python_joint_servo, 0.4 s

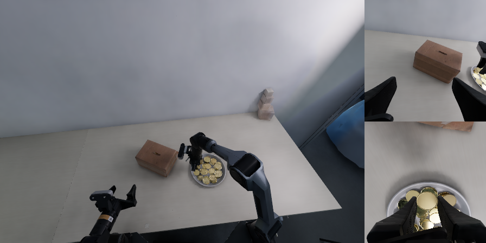R joints 26 122 -89 3 61 -41, 342 -65 66, -2 4 -100, 95 -30 -3, 33. L joints -6 14 -10 -13 27 3, 182 265 210, 90 -17 -41, -10 -98 18, 88. Camera -64 16 915, 64 -3 -77, -8 -100 -3
right.servo_j([0.460, 2.123, -1.549, 0.053, 1.072, -0.713])
right.gripper.move(0.033)
left.servo_j([-0.100, 0.238, -0.181, -0.220, 0.471, 0.044])
left.gripper.move(0.088)

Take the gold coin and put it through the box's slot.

right.servo_j([0.441, 2.067, -1.549, 0.309, 1.030, -0.216])
right.gripper.move(0.028)
left.servo_j([-0.129, 0.684, -0.517, -0.446, 0.635, 0.139])
left.gripper.move(0.067)
